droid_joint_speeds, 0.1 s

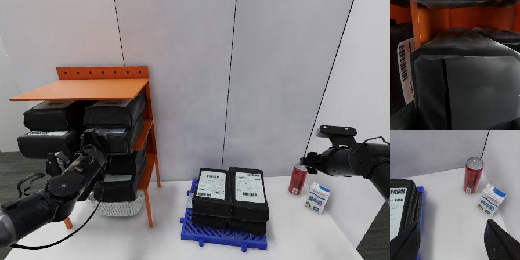R joints -11 69 -70 -1 43 0, 357 -381 341, 77 -16 -62, -20 -98 1, 55. L joints -19 72 -55 -64 -25 -28, 410 224 393, 100 -1 -5, 5 -1 100, 57. Camera -90 -22 683, 89 -2 -45, -3 -100 -1

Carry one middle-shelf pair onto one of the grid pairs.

[0.00, 0.00, 0.00, 0.00, 0.00, 0.00, 0.45, 0.00, 0.00, 0.02, 0.03, -0.01, -0.04, 0.83]
